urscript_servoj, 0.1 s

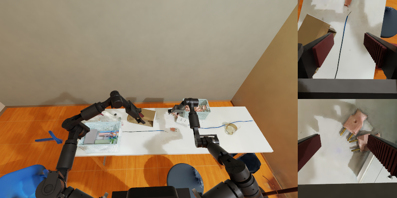R joints -45 82 117 -59 10 84 3, 738 -275 43, 34 11 -93, -3 -99 -13, 80. L joints -1 63 -33 -72 -93 80 11, 529 33 274, 6 -46 -88, -99 -17 2, 56. Camera -77 13 1198, 67 -3 -75, -4 -100 0
servoj([-0.7807, 1.4262, 2.0471, -1.0370, 0.1716, 1.4674, 0.0459]) # right
rq_move(16) # right
servoj([-0.0227, 1.1062, -0.5757, -1.2547, -1.6182, 1.3910, 0.1877]) # left
rq_move(87) # left

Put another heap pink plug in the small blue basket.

servoj([-0.7773, 1.4278, 2.0478, -0.9904, 0.1741, 1.4180, 0.0390]) # right
rq_move(11) # right
servoj([-0.0180, 1.1065, -0.5787, -1.2445, -1.6231, 1.3885, 0.2077]) # left
rq_move(81) # left
